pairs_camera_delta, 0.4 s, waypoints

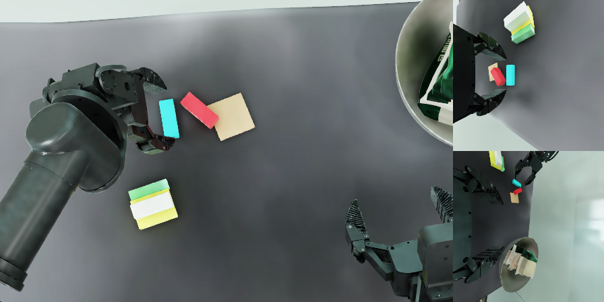R 234 59 1012, -13 -68 72, 98 -18 1, 105. L -106 -60 1200, 40 10 91, -17 -97 18, 82. Camera 1215, 0 -18 -98

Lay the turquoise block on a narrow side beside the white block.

L: position x=-1 y=+4 z=+27 rotation rx=+0.1 ry=+0.3 rz=-0.5 grip=+1
